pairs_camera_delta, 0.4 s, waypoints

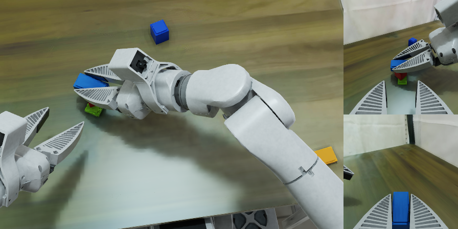R -165 -60 896, -78 -9 62, 38 -86 34, 34. L -197 14 815, 30 -42 86, 92 36 -15, 60. Camera 882, 0 -37 -93

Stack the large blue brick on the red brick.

R: position x=-1 y=+2 z=+0 rotation rx=-0.2 ry=-0.1 rz=+0.1 grip=+18 | L: rotation rx=-0.1 ry=-0.1 rz=+0.0 grip=+1
